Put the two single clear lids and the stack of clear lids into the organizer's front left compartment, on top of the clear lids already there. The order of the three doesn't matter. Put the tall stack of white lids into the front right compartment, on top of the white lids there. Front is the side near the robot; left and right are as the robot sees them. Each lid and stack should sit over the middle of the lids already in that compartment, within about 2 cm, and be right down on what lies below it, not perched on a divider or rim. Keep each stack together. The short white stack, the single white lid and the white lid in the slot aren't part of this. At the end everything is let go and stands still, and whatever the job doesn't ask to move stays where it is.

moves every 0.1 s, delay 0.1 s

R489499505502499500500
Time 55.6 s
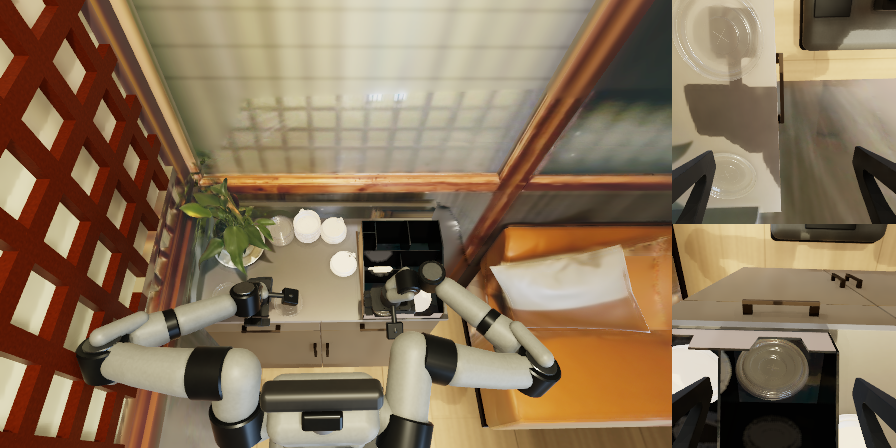C559 R544777341500600498400500496090e606710287 L455776341500600500501500400089e400689289

R479499509503498500500
R461498518506496501500
R451496524509495502500e478528529
R442496532510494503500e471525537
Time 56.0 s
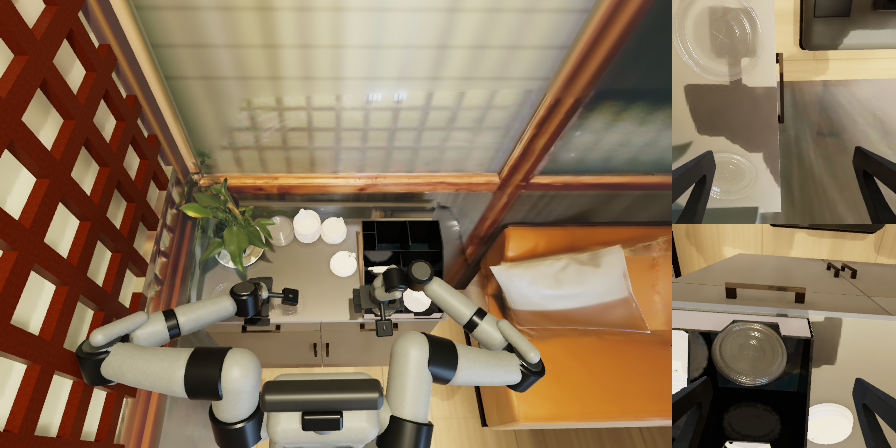C559 R533777345500600504400501491090e601718292 L455776341500600500501500400089e400689289

R441493540512493502500
R443496549513493502500
R445500548512492503500e458515539
R454506552511492503500e460504536
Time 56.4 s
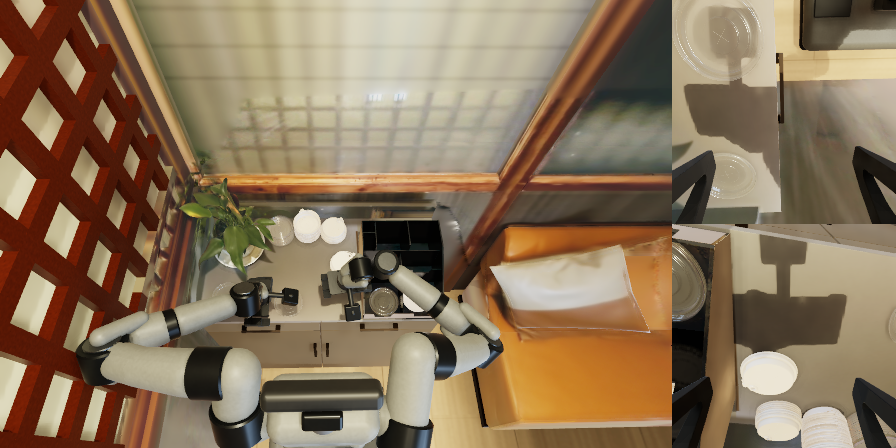C559 R511777361497598520402500482090e587729306 L455776341500600500501500400089e400689289

R460504559512492503500
R470507564511493503500
R473511561510492504500
R480512558508493504500
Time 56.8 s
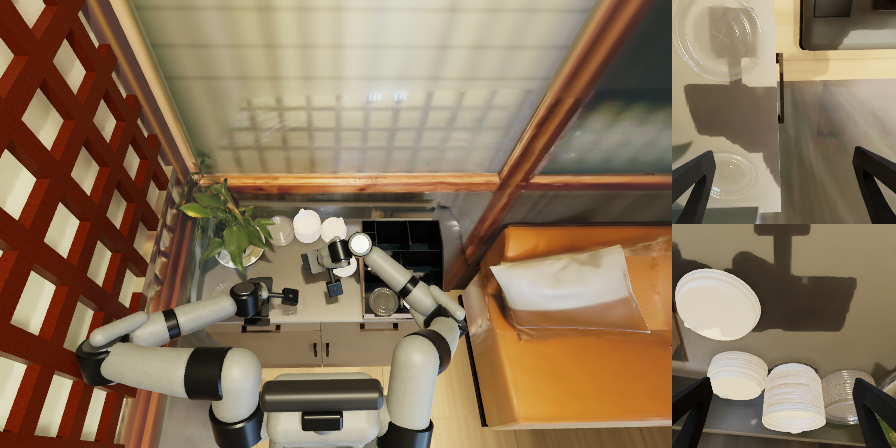C559 R498781385491593536404502472090e570732318 L455776341500600500501500400089e400689289

R482512552507494504500
R485510538505495503500
R488505527504497503500
R493501513
